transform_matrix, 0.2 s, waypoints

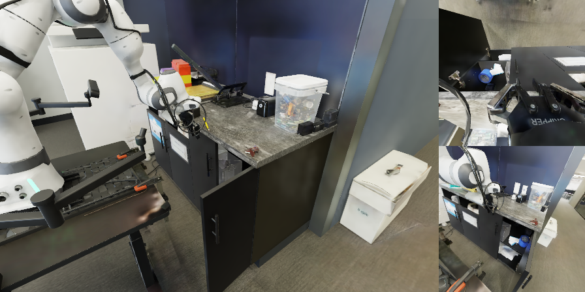R 636 127 -6, 30 1 -95, -6 100 -1, 38. Camera 204 -797 497, 46 74 -49, 84 -54 -2
matrix: -0.953 -0.057 0.298 0.636 -0.056 0.998 0.012 0.127 -0.298 -0.006 -0.955 -0.006; gripper: 0.038

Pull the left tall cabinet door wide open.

matrix: -0.937 0.080 0.341 0.653 0.072 0.997 -0.037 0.114 -0.342 -0.010 -0.939 -0.062
